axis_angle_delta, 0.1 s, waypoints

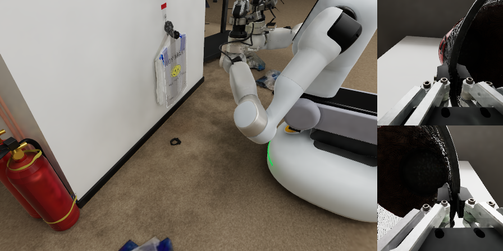R 333 -102 853, 7 12 99, 4 -99 12, 7. L 325 116 851, 7 -11 99, -2 -99 -11, 7. Camera 8 1025 983, 39 -65 -65, -86 -51 0

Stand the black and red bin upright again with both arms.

right position: 0.4 -0.3 -1.8; rotation: 0.06 1.00 0.00 9.6; gripper: 0.0
left position: 0.5 0.3 -1.7; rotation: -0.05 1.00 0.00 9.6; gripper: 0.0
